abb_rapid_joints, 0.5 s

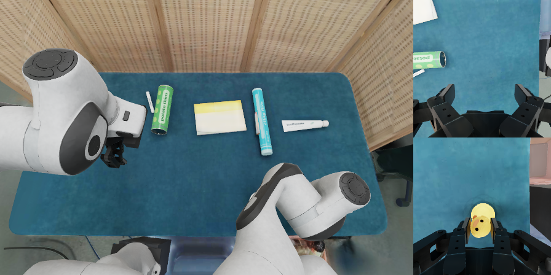R joints -57 -48 76 -175 72 131 -5, 256 -279 79, 0 0 -100, -100 2 0, 29. L joints 0 -40 0 -153 1 113 46, 331 254 300, -1 1 -100, -100 2 1, 85. Camera 153 22 871, 37 3 -93, 10 -99 1
T_ROB_R: MoveAbsJ [-56.6,-47.8,75.8,-175.3,71.9,131.0,-4.8], vmax, fine, tool0;
T_ROB_R: g_MoveTo 28.6;
T_ROB_L: MoveAbsJ [0.3,-39.5,0.2,-153.4,0.6,113.0,45.9], vmax, fine, tool0;
T_ROB_L: g_MoveTo 85.0;

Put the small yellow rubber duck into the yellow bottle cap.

T_ROB_R: MoveAbsJ [-61.2,-42.9,82.2,-175.0,76.9,136.3,-8.2], vmax, fine, tool0;
T_ROB_R: g_MoveTo 0.0;
